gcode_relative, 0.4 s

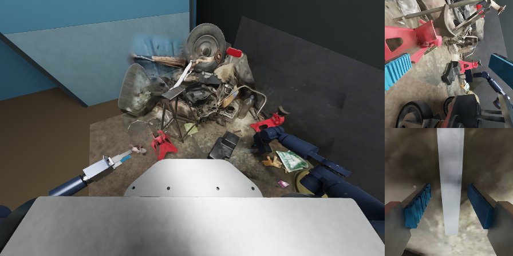R 493 -515 20, 1 0 -100, -100 -6 -1, 44. L 335 340 332, 71 -63 -33, -3 -49 87, 91. Base. Camera 154 2 883, 54 0 -84, 1 -100 0

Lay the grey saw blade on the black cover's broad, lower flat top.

T1 G91 G1 X-0.9 Y-0.2 Z-5.0 A0.1 B0.1 C0.0 S0.0
T2 G91 G1 X0.0 Y0.0 Z0.0 A0.0 B0.0 C0.0 S91.8
